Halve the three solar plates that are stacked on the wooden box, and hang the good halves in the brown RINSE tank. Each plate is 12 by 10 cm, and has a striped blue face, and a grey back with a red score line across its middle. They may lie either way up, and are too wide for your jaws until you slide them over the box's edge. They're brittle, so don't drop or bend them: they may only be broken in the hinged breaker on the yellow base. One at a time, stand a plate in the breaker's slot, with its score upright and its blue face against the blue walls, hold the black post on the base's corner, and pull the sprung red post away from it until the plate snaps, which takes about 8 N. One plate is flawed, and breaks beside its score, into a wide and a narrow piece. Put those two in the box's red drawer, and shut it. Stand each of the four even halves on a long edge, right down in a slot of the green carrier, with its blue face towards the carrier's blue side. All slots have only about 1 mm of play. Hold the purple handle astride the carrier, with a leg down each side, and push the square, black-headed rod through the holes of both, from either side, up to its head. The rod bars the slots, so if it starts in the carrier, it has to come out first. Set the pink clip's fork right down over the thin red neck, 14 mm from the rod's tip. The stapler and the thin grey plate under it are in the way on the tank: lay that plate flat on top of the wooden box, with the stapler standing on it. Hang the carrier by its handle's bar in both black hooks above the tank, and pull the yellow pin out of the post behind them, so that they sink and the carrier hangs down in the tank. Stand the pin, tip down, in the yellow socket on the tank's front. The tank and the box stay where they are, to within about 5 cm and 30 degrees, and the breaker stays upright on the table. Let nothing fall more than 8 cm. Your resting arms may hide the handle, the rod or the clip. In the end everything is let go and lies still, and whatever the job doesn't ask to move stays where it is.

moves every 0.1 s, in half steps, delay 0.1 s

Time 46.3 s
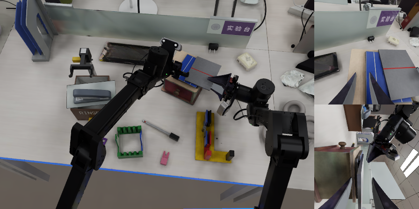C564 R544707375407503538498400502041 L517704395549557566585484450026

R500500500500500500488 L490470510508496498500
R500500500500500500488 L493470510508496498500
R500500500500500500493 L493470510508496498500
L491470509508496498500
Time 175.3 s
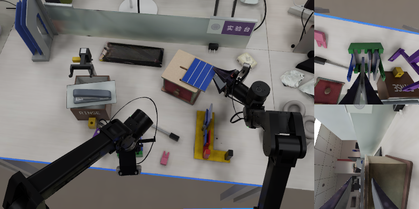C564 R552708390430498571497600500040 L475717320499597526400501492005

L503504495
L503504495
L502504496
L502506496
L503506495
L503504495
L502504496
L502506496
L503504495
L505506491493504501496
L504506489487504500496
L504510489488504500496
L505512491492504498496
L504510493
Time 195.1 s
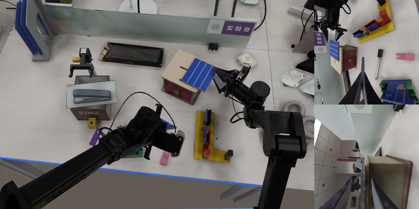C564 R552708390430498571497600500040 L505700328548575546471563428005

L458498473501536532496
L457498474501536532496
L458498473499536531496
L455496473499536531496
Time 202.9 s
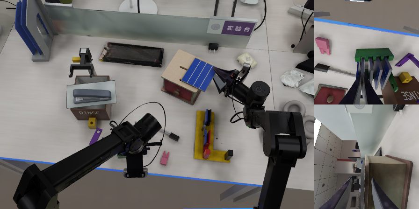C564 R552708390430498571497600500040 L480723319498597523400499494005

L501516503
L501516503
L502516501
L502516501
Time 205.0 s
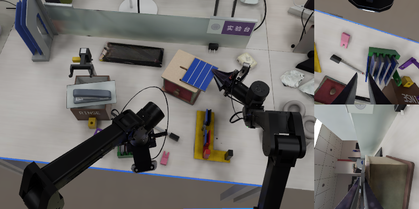C564 R551708391430497571497600501009 L487714319509599512403511480023

R500500500500500500491 L540488490469470477505
R500502500500500500491 L540492490469472477500
R500500500500500500495 L541496491470472475500
R500498500500500500495 L541498491470470475500
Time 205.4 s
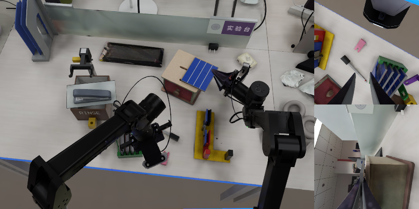C564 R551708391430497571497600501005 L494712318522598498410519460028

R502490501500500500495 L545498493473470474505
R502484501 L547498494471470473505
R507464492 L549496495471470473505
R513444484501498498495 L546498495470470475500
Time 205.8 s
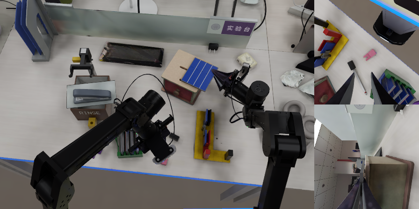C564 R551707390430498571497600500005 L502712317537592488423524441033

R512446470498496487495 L546498495470470475500
R510460460492496477495 L546496495470472472500
R504476450488494468495 L548496496470472472500
R498486444486490463495 L548494496471472473500
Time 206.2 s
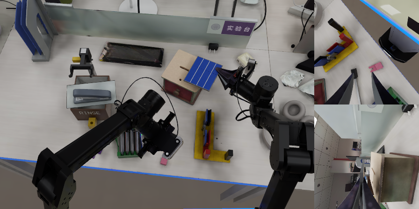C564 R553698386429503571504600499005 L509713316551584483436523426035

R498490442484490462495 L548496496471470473506
R498490440483490461495 L548496496472470471506
R499486443485490460495 L548494499473472470505
R499486443486490458495 L552492501473472470500
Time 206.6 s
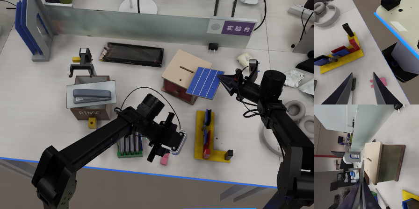C564 R552694375430529565530595490005 L517715316567571481458516411041

R499492443485490460495 L550500500473472470500
R497492443485490460495 L550506500473472470500
R496494448484490462495 L549510502473472470500
R496494452484490462495 L551512503473474470500
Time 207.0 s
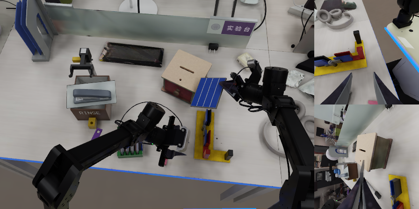C564 R552691366437552558554583484005 L525719315581557486478507403042

R495496454484490462495 L533502502482484479500
R496498457484490462495 L517490502493494487500
R496500461484490462495 L508484502499500493500
R497502464484490462495 L504490500
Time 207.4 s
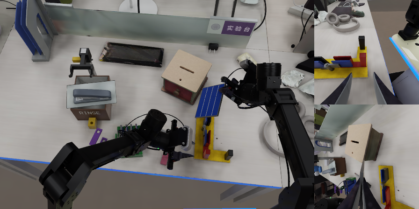C564 R551691360448569551571568482005 L530721315587548489488500401042

R494508469484490462495 L504492497
R495514472483492461495 L504492497
R495516475483492461495 L503492499
R497516476484492462495 L503492499
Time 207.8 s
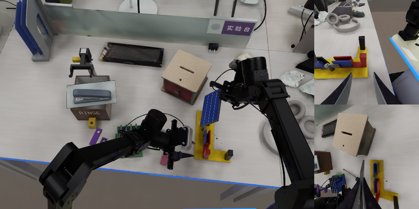C564 R549691355464583542587546482005 L530721315587548489488499401042

R498516478484494462495 L504492497
R498514478483494461495 L504492497
R498516478483494461495 L503492499
R499516477483494461495 L503492499
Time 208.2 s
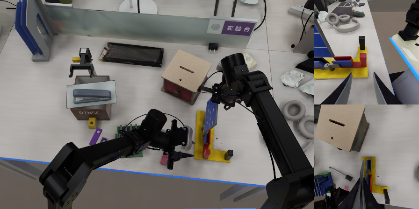C564 R546694353484593533596523484005 L530721315587548489488499401042

R505518482488496473495 L503492499
R508516486492498486495 L504492497
R507516490495500493495 L504492497
R508518493497500494495 L503492499
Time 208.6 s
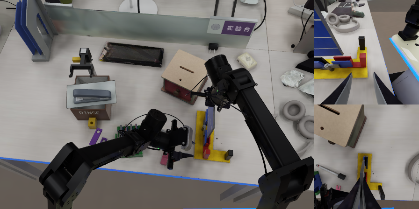C564 R545697351498596527599505487005 L531721315587548489488499401042

R506518494496500495495 L503494499
R506516494 L503494499
R506510494 L503494499
R506506494 L503494499
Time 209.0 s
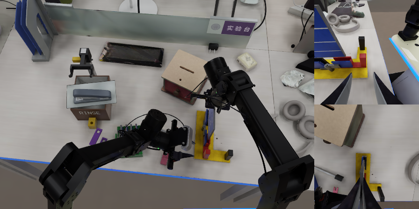C564 R545700350500597526599504487005 L531721315587548489488499401042

R505500496 L503494499
R506502494 L503494499
R506502494 L502496501
R506500494
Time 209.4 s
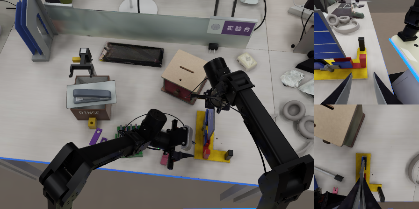C564 R545700351500597526599504487005 L531720315588547488487499401042

R506502494
R506502494
R506500494
R506500494
R506502494
R506502494
R506500494
R506512494
R504522493497502496495
R503528495
R504526497
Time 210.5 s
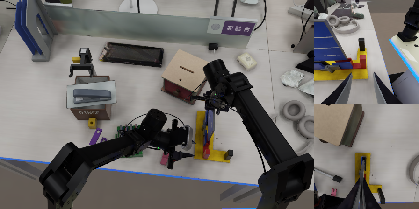C564 R545703350500597526599503487005 L531720315588547488487499401042

R504526497
R505526496499502497495
R505522496
R505516496
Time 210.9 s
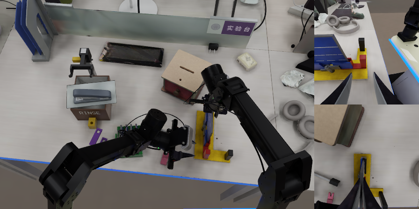C564 R545709350501597526599502487006 L531720315588547488487499401042

R505512496
R505514496
R505514496
R506514494
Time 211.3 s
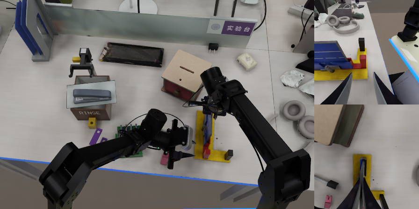C564 R545712351501596526599502487006 L531720315588547488487500401042

R506510494
R505504496
R505504496
R505504496
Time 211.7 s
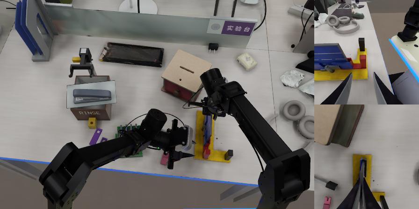C564 R545713351501596527599502487006 L531720315588547488487500401042

R505504496
R505504496
R506504494
R505502496
R505502496
R503504495
R503504495
R505502496
R505502496
R505504496
R503504495498502499529
R503502495499502497529
R503500495498500499521
R502500496
R502500496
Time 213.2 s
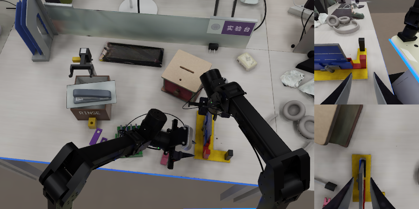C564 R546713350502596527599502486033 L531720315588547488487500401042

R500500496
R500498496
R500454479500498500500
R499410463501494503500
R505402457506484506505
R510424456508474507505
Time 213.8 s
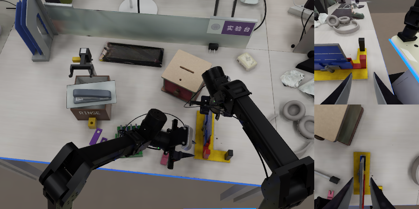C564 R546704347500596529599503488035 L531720315588547488487500401042

R516464458509464509500
R522482464510460510500
R520488472514458512500
R515488476516456513500
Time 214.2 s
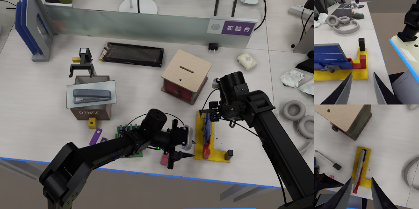C564 R549696340488593534599509509038 L531720315588547488487500401042

R512486477517456514500
R512486474517456514500
R512488474517456514500
R512492474517456514500
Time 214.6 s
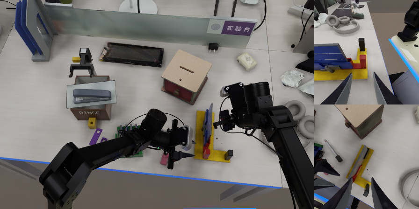C564 R553694335472588539593515534038 L531720315588547488487500401042

R510498473517454514500
R509502471517454514500
R510508469517454514500
R508512468518454517500
